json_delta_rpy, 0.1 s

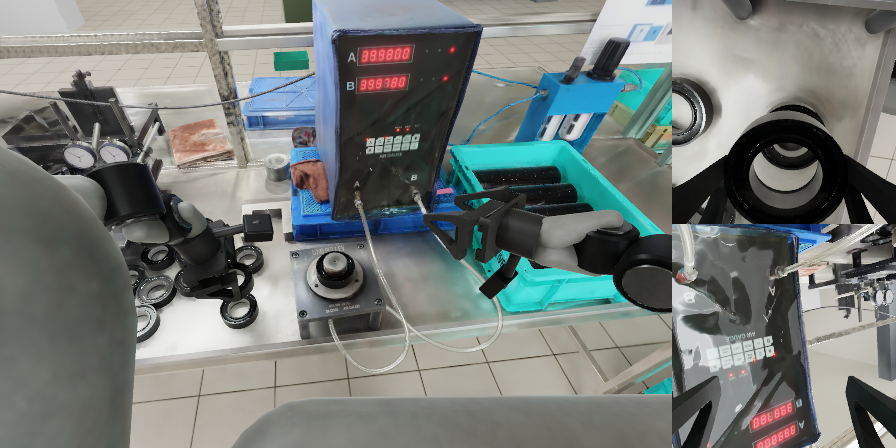R 434 -109 220, 71 64 -29, -64 76 12, 79. L 398 237 97, 7 -24 -97, -96 -27 0, 67. Base. Camera 66 62 564, 70 -1 -71, -1 -100 0

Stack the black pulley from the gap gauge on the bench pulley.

{"right": {"grip": 0.89}, "left": {"position": {"x": -2.7, "y": -0.7, "z": -3.4}, "rotation": {"roll": -0.2, "pitch": 0.3, "yaw": 0.0}, "grip": 0.62}}
